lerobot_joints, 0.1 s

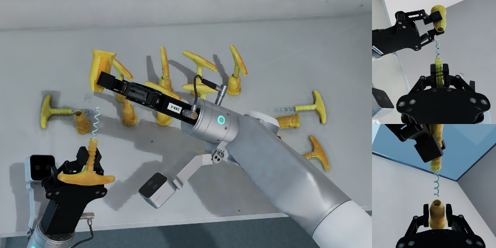R joints 63 13 -71 -49 -64 -22 -63, 530 100 355, 4 83 55, -61 -42 68, 27. L joints -10 25 27 -86 -128 41 -53, 450 125 290, 44 -42 79, -26 79 56, 10. Camera 149 1 870, 52 -1 -85, -1 -100 1
{"right_j1.pos": 63.2, "right_j2.pos": 13.1, "right_j3.pos": -70.7, "right_j4.pos": -49.4, "right_j5.pos": -64.4, "right_j6.pos": -22.4, "right_j7.pos": -62.8, "right_grip.pos": 39, "left_j1.pos": -9.5, "left_j2.pos": 25.4, "left_j3.pos": 27.0, "left_j4.pos": -86.0, "left_j5.pos": -127.7, "left_j6.pos": 41.2, "left_j7.pos": -53.0, "left_grip.pos": 14}

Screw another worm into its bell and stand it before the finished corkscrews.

{"right_j1.pos": 63.2, "right_j2.pos": 13.1, "right_j3.pos": -70.7, "right_j4.pos": -49.4, "right_j5.pos": -64.4, "right_j6.pos": -22.4, "right_j7.pos": -62.8, "right_grip.pos": 0, "left_j1.pos": -9.6, "left_j2.pos": 25.3, "left_j3.pos": 26.9, "left_j4.pos": -86.0, "left_j5.pos": -127.9, "left_j6.pos": 40.9, "left_j7.pos": -52.9, "left_grip.pos": 0}
